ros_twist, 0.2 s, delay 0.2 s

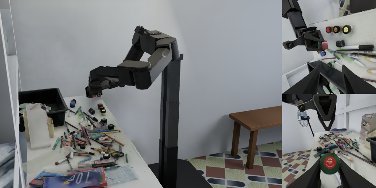R 504 1 123, 15 98 8, 99 -14 -9, 33. L 518 107 185, -9 -70 -70, 8 70 -71, 41. Base. Camera 839 1851 806, -30 -89 -34, -95 32 0

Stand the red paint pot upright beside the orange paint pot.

right_twist: {linear: {x: -0.055, y: -0.135, z: -0.069}, angular: {x: -0.57, y: 0.21, z: -0.45}}
right_gripper: {position: 0.021}
left_twist: {linear: {x: -0.004, y: 0.075, z: -0.027}, angular: {x: 0.43, y: -0.28, z: -0.48}}
left_gripper: {position: 0.042}
cmd_vel: {linear: {x: 0.000, y: 0.000}, angular: {z: 0.00}}
